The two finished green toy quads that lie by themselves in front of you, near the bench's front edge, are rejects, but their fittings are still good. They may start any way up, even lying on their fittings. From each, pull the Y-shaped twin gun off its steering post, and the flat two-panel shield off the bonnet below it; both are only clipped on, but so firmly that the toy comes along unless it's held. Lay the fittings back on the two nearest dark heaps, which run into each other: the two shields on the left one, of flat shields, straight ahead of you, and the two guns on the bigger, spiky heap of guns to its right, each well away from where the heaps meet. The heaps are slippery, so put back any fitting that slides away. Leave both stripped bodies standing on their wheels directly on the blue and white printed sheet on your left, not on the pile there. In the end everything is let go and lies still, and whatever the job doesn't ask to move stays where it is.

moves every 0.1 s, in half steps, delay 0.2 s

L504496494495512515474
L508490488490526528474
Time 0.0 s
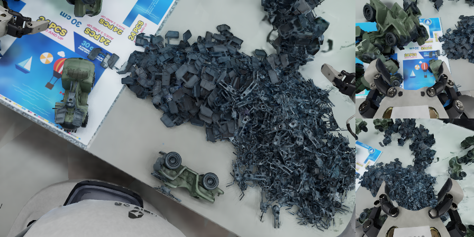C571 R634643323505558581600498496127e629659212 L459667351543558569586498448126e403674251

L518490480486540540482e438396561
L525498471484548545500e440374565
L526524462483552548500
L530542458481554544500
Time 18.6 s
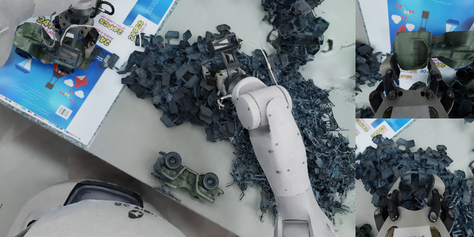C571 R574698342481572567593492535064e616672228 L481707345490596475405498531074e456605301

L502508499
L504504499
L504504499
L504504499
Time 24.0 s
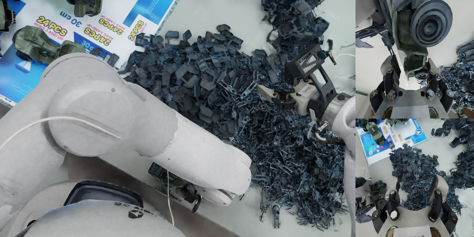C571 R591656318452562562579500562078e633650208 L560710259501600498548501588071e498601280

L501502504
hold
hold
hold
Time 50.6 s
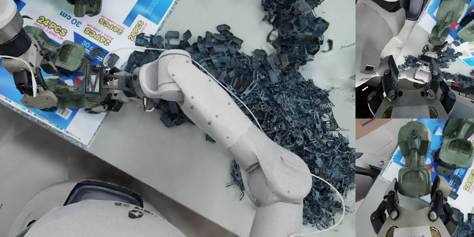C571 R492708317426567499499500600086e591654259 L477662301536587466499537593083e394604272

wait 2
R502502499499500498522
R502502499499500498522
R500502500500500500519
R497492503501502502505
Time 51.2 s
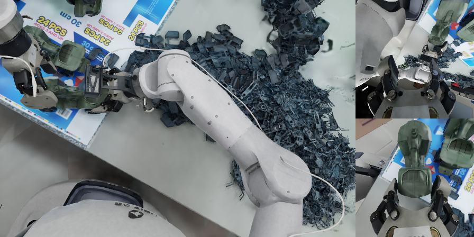C571 R492709316427568499498500600095e591654259 L477662301536587466499537593083e394604272

R499494503
R499496503
R501496504
R520476503
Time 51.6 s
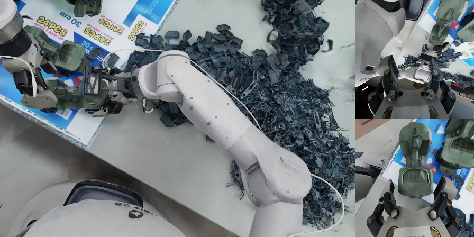C571 R492709316427568499498500600106e592654258 L477662301536587466499537593083e394604272

R540454503
R565434506502508499500
R576428506504514499500
R595428511506522498500
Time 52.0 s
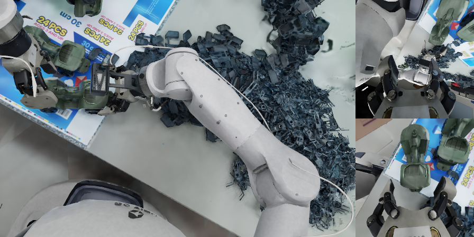C571 R496705316427568499499501600106e594652258 L477662301536587466499537593083e394604272

R605432514504526500500
R612438515504526500500
R614440516504526500500
R614442516504524500500
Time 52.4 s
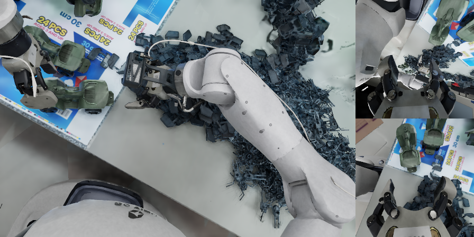C571 R517690319428568512516499599106e611645249 L477662301536587466499537593083e394604272

R615444518504524500500
R615444518503524501500
R616444520503524503500
R618446519505524502500e532496446
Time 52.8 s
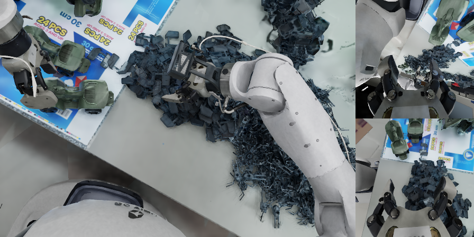C571 R537680322430567525531497595106e622640238 L477662301536587466499537593083e394604272

R620448521505526502500e527500450
R618446519505526507500
R618448519505526507500
R616448520505528507500
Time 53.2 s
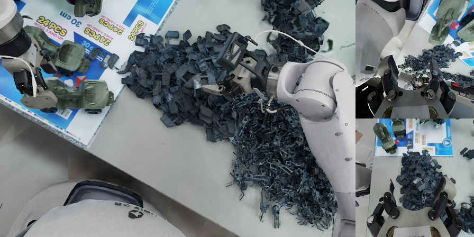C571 R560669326435565538546495588106e629638228 L477662301536587466499537593083e394604272

R611450520505530507500
R588462514505530507500
R562472510505526507500
R527488502503514503500
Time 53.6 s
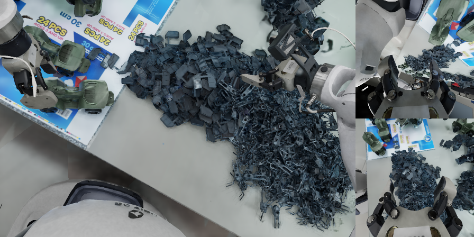C571 R585659330441560554565496576106e632636219 L477662301536587466499537593083e394604272

R507496501
hold
hold
hold
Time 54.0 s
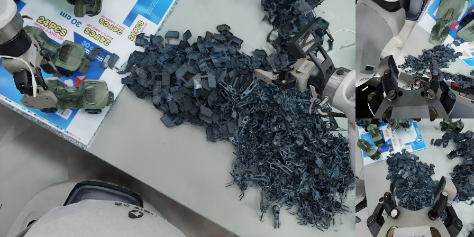C571 R591656331445558560571496570106e634636216 L477662301536587466499537593083e394604272

hold
hold
hold
hold
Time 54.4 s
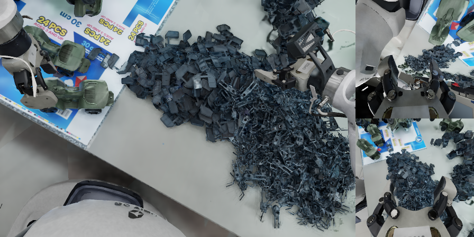C571 R591656331445558560571496570106e634636216 L477662301536587466499537593083e394604272

hold
hold
hold
hold
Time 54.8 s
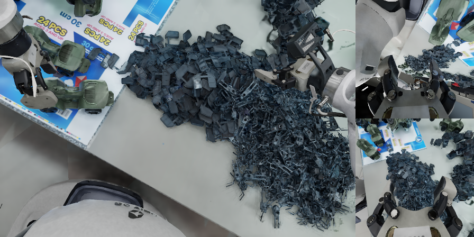C571 R591656331445558560571496570106e634636216 L477662301536587466499537593083e394604272

hold
hold
hold
hold
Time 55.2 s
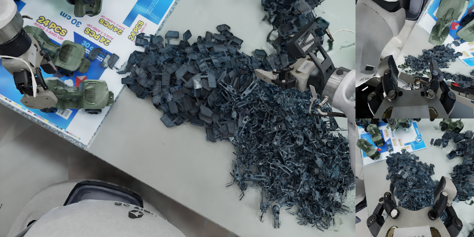C571 R591656331445558560571496570106e634636216 L477662301536587466499537593083e394604272

done
